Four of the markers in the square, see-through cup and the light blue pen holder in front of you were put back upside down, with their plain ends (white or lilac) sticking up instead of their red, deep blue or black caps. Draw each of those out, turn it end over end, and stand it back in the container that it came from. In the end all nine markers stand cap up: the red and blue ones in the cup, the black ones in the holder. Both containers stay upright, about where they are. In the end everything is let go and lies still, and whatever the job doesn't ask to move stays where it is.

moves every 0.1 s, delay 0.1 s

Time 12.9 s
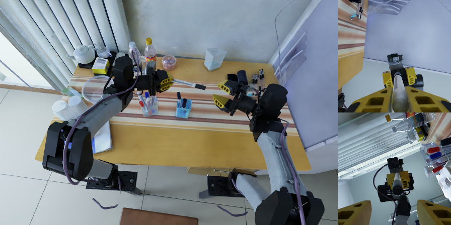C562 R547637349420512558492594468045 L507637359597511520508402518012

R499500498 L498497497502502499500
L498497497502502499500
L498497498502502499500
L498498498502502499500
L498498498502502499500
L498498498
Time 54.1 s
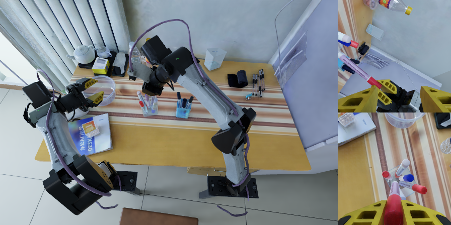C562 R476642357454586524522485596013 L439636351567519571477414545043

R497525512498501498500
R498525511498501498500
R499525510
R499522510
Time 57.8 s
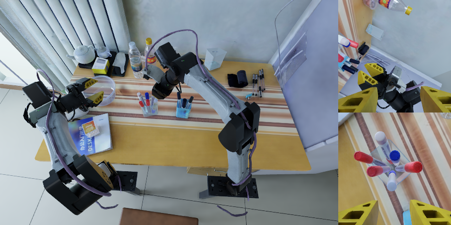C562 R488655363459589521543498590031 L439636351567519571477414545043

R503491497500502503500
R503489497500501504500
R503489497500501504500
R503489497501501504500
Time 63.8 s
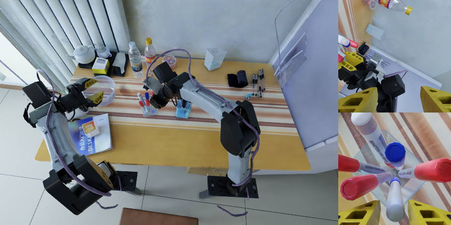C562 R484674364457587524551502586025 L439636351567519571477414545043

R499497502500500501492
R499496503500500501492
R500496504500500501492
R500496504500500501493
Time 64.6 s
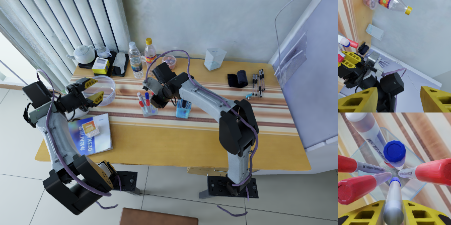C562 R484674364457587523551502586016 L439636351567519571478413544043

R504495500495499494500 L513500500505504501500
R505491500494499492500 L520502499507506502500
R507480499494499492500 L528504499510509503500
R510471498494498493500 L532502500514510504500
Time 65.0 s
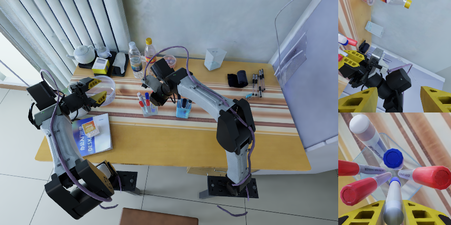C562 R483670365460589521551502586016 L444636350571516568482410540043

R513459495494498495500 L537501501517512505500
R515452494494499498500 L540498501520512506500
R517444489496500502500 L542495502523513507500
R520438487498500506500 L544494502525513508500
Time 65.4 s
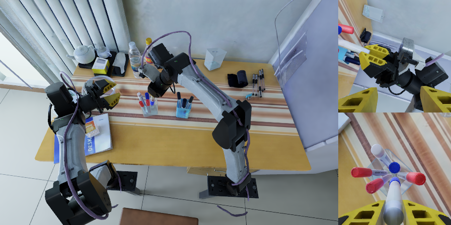C562 R484652366458588523551501586016 L459638349582509557492404527043

R520445489497501512500 L539493503524510507500
R520446491497502518500 L534494504523508506500
R522452492494504524500 L520497506517503504500
R523454492491505528500 L511500507512499502500
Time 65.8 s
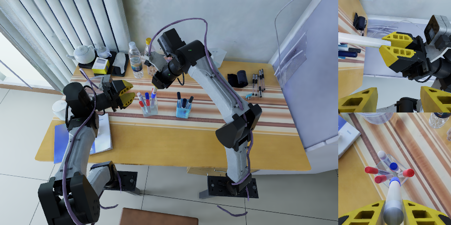C562 R492637365447582523554512583016 L473636347590502543500400505043

R518464492486507531500 L503501506507497501500
R511473493482507532500 L499503506503496500500
R506482492479507532500 L499504506501496500500
R503485493477507533500 L498506506499496500500
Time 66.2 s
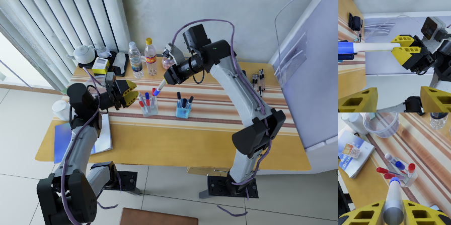C562 R500635365432571518558537573016 L473635347590501543501400499043

R503484493477508533500 L498506506499496499500
R504480494477509534500 L498506506499496499500
R504476494478509534500 L498507506499496499500
R504474494479509535500 L498507506498496500500
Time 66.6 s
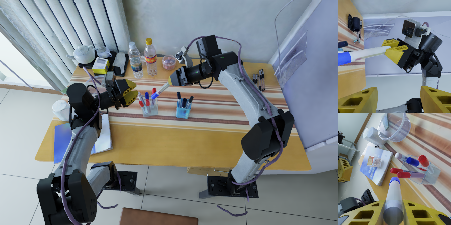C562 R504641364415552511551573546016 L473634347590500543501400498043

R504472495481508534500 L498508506498496500500
R505471495483507533500 L498508506498496499500
R505468497486505531500 L498507506498497500500
R505467498488504528500 L498507506498497500500
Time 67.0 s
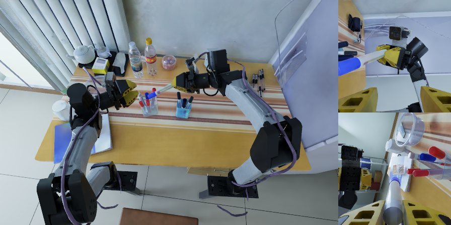C562 R507643363406532513535591523016 L473634347590500544501400499043

R506467498490504526500 L498507506498497500500
R506468497491504524500 L498506506499497500500
R507469496493503521500 L498506505499497500500
R507468497496502519500 L498506505499497500500
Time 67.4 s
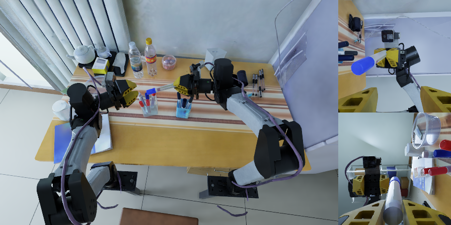C562 R508644362403515517515599504016 L473635347590501544501400499043

R506468497500501515500 L498506505499497500500
R506472496503501511500 L498505505499497500500
R505477496504500507500 L498506505499497500500
R504482497505500504500 L499505505499497500500
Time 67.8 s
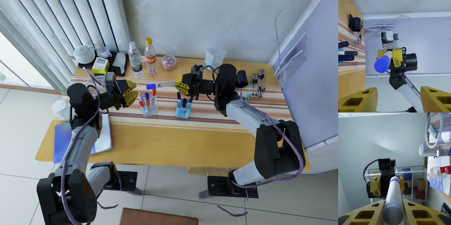C562 R509640362402504519504600499016 L473635347590501544501400499043

R504484497505500502500 L499505505499497499500
R504487497505499502500 L498505505499497499500
R504487497505499502500 L499505505499497499500
R504487497506500501500 L499506504498497500500
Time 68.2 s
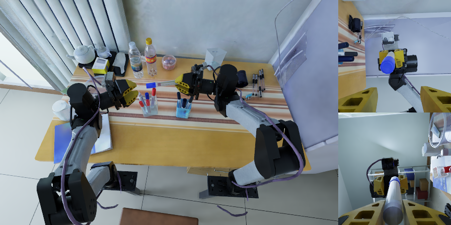C562 R509639362402503518503600499016 L473635348590500544501400499043

R504489497505500501500 L499506504498497500500
R504489498505500501500 L499506504498498500500
R504489498505500501500 L499505503
R504489498505500501500 L499504503
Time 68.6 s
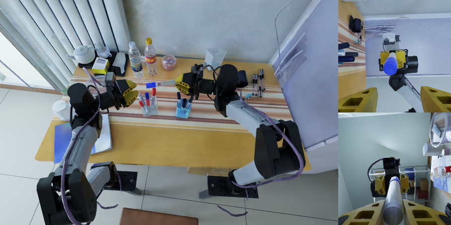C562 R509639362402503519503600499016 L473635348590501544501400499043

R504489498505500501500 L499504503
R504489498505500501500 L499504503
R504490497505500501500 L499504503
R502492497505499501500 L499504503
R501495498503499500500 L499504503
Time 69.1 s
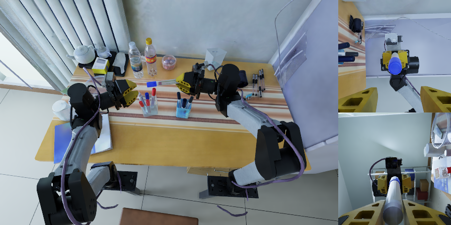C562 R510636361402501519502600502016 L473635348589501545501400499043

L499504503
L500503502
L500503501
L500502500
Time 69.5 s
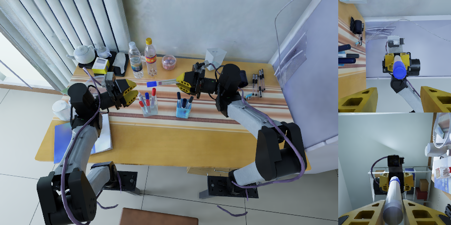C562 R510636361402501518502600503016 L473636349589501546501400500043

L500502500
L500502500
L500502500
L500502500
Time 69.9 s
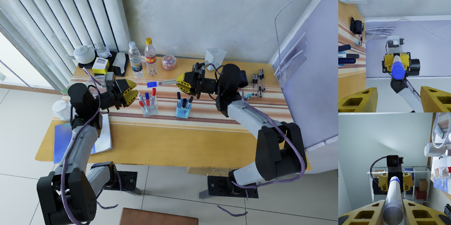C562 R510637361402502518502600503016 L473636349589501546501400500043

R500498501 L500502500
R500498501
R500498501
hold
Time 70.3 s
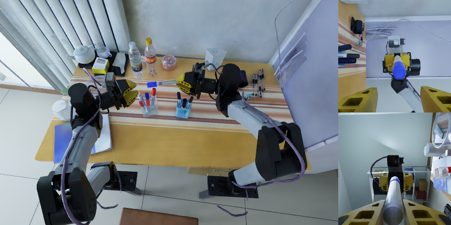C562 R510636361402502518502600503016 L473636349589501546501400501043

R500498500
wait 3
L501495502502499500500
L502490504504498500500
L509490508505499500500
L514490511505500500500
L521490514504501500500
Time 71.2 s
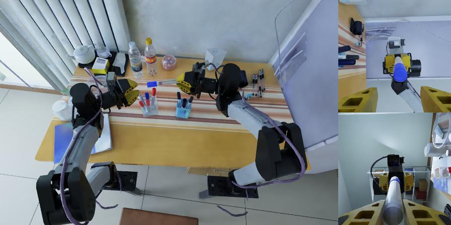C562 R510636361402502518502600503016 L476637350589501545501400500043

L523487515504501500500
L521488511503501500500
L517492507502501500500
L510493504502500500495
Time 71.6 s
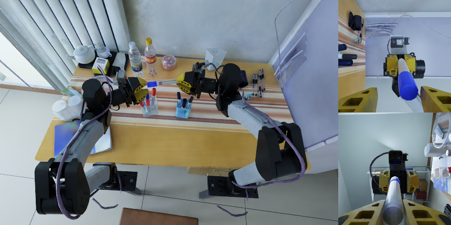C562 R510636361402502518502600503016 L484638352591502542501400503043

L505491504503499500495
L501490504504499500492
L501490503503499500492
L500491502503500500494
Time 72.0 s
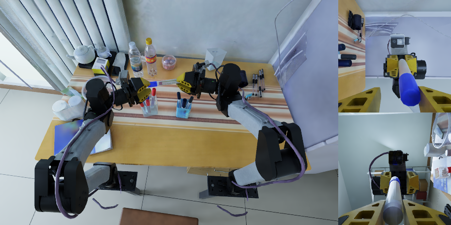C562 R510637361402502518502600502016 L485638352591502542501400502033

L500493502
L500493502
L500493502
L500494502
L500494502
L500494502
L500494502
L500494502
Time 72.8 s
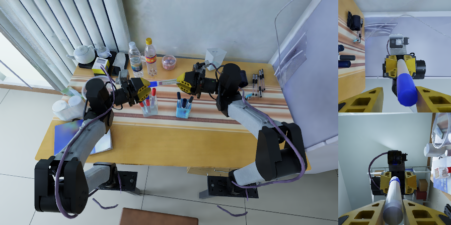C562 R510636361402502518502600503016 L485637353591502542501400501031

L500494502
L500495501
L500496500
L500497500
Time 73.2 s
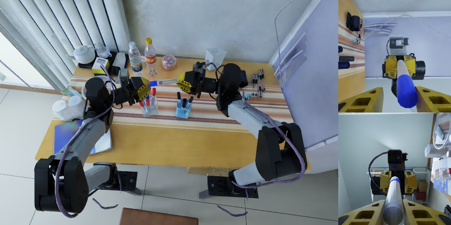C562 R510636361402501519502600504016 L485637353591502542501400501031

L500497500
L500497500
L500497500
L500497500
L500497500
L500497500
L500498500
R500502500
R500502500
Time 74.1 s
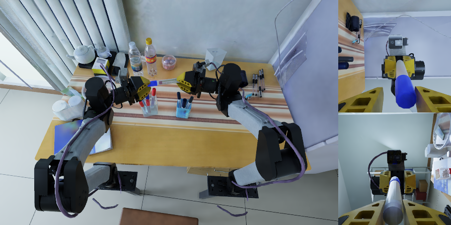C562 R510636361402501519502600504016 L485636353591501542501400500031

hold
L501498501499499500500
L502496502498499500500
L503496502
L503497501501500500500
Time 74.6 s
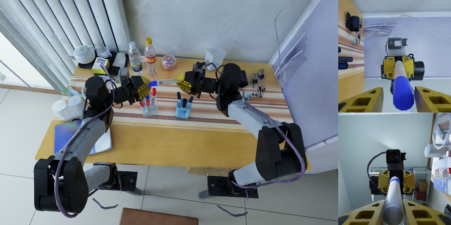C562 R510636361402501519502600503016 L485635354591502542502400501031

L502499500501500500495
L501500500501500500495
L500500500501500500492
L500500500501500500492
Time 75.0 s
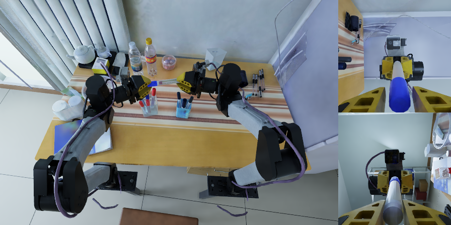C562 R510636361402501518502600503016 L486635354591502542502400501024

L500500500501500500492
L501500500501500500492
L501500500501500500492
L500500500501500500493
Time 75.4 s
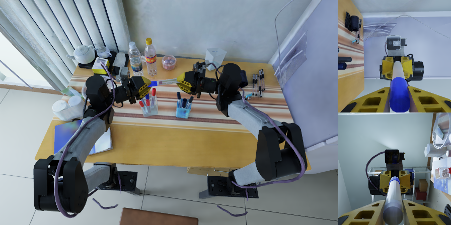C562 R510636361402501518502600503016 L486635354591502542502400501016

L500500500501500500495
L501500500501500500495
R500500500500500500528 L501500500501500500506
R500501500500500500528
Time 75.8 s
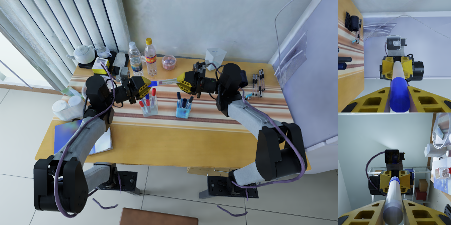C562 R510636361402501518502600503026 L486635354591502542502400501016

R503501501500500500517 L498500501
R505501502 L496499501501499500500
R513501504499502500500 L494499501
R522501508497503499500 L493499500501499502500
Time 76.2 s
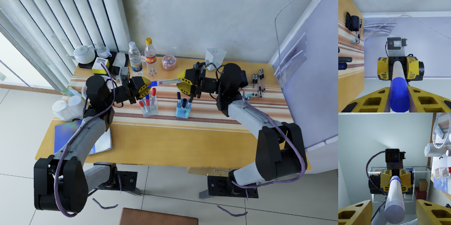C562 R511636362402501518502600503043 L486635354591502542502400501016

R526500512492509498500 L492499500502500506500
R525500514487512497500 L492499500502500509500
R518499515483517496500 L497498498502502514500
R513500518480521494500 L500501496501503517500
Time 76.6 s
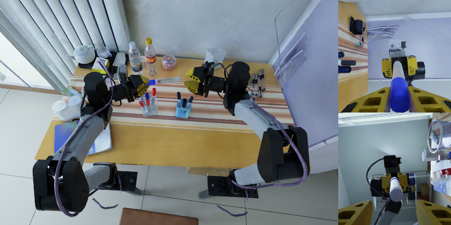C562 R520635364404505527504600494043 L484634356590507544509400498016

R510505520479522494500 L501504495500504522500
R511509521478522494500 L501509495499503525500
R509512517482518495500 L501515496498503530500
R506512512486513496500 L500522495496503533500
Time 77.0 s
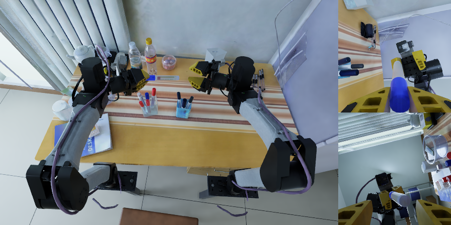C562 R524635369411515543505597476043 L484629357587523543530405490016

R503509507491508497500 L499524494496503538500
R501505504495505498500 L497524492496503541500
R500502502498503499500 L495523491497504543500
L492523491497503545500
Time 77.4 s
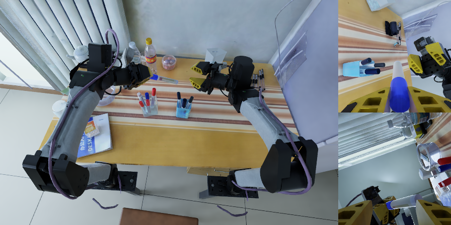C562 R526638370414521547505595469043 L486630358573555541565426484016

L489523492497503546500
L486522492497502546500
L484520493498501546500
L482518494498500546500
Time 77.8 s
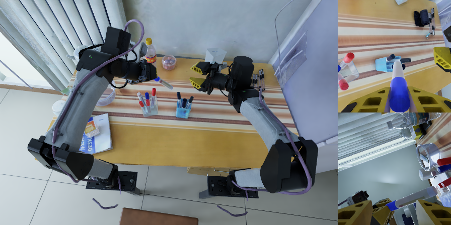C562 R525638370415521548505595469043 L487631358551576540586454478016

L481516495498500543500
L480514496499499540500
L479513494498498531500
L480510494498498523500
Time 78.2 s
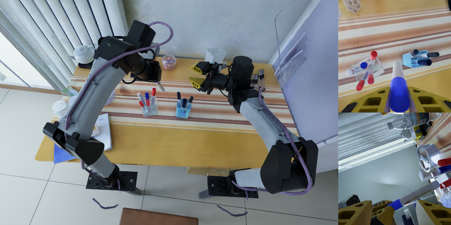C562 R525637370415521549505595469043 L487632359523588542596488473016

L481507494497497514500
L486506496497497509500
L490506496497498506500
L493506497497498504500
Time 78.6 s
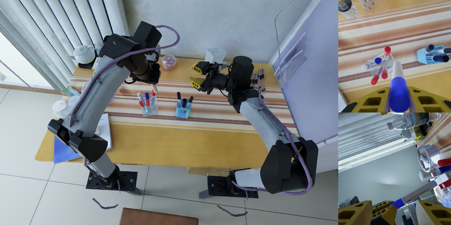C562 R525637370415521549505595469043 L484632358514589542597497475016

L494506497497499504500
L494506497497498503500
L495505497498498503500
L495505497498498503500
L495505497498498503500
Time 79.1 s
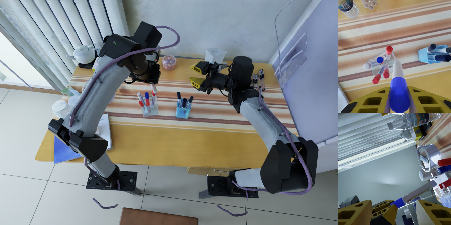C562 R525637370415521549505595469043 L484632358513590542597498475016

L495505497497499502500
L496505497497499502500
L496505497497499502500
L496505496497499502500
L496505497497499502500
L496505497497498502500
L496505496497498502500
L496505496497498502500
L496505497497498502500
L496505497497498502500
L496505497497498502500
L496505497497498502500
L496505497497498502500
L496505497498499502500
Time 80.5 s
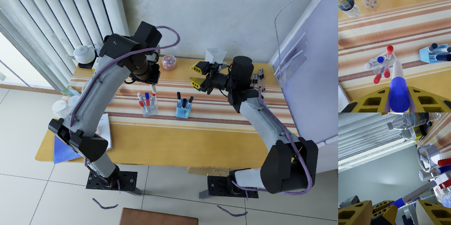C562 R525637370415521549505595469043 L483633358512590541597499474016

L497503498
L498502499
L498502499
L498502499
L496504499497500501500
L493506500495501501500
L494509504493505502500
